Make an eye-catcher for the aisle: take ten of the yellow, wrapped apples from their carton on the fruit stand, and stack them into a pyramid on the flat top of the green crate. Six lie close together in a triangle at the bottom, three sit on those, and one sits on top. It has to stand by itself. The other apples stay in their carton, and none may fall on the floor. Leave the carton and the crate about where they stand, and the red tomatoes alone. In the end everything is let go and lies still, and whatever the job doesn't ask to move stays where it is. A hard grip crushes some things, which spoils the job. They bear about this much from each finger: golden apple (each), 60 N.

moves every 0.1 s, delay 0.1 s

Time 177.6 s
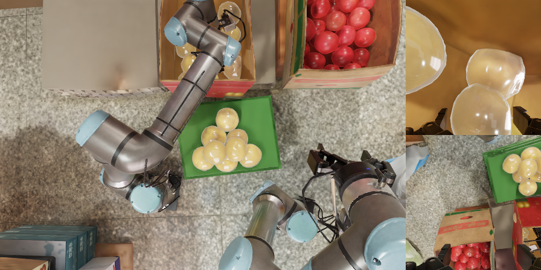C584 R560671255509589545401501517087 L491785337515589457529454416075

L500499500500500500460
L500499500500500500460
L499494503500500500460
L498488506500500500460
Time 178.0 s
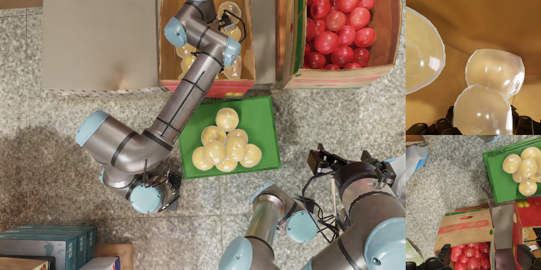C584 R560671255509589545401501517087 L491785337515589457529454416068

L497483509
L496481511
L496481512
L496480512
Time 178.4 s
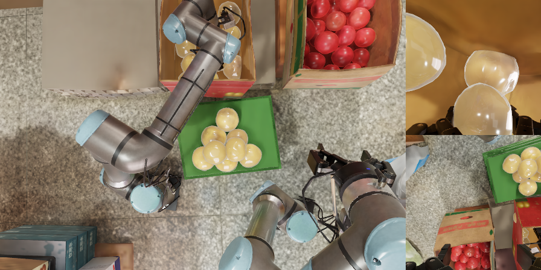C584 R560671255509589545401501517087 L490780339515589457529454416068

L496480512
L496479512
L496484510
L497490507
